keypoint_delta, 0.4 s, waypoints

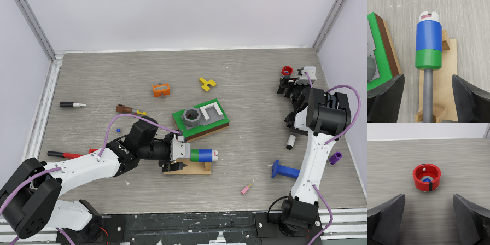R 420 927 748, 2 2 100, 100 0 -2, 65. L -3 854 389, 87 47 14, -1 30 -95, 64. Camera 959, -1 86 51, 100 1 0

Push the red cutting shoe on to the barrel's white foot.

R500500502490495499499496502 L500500500500501496500498504
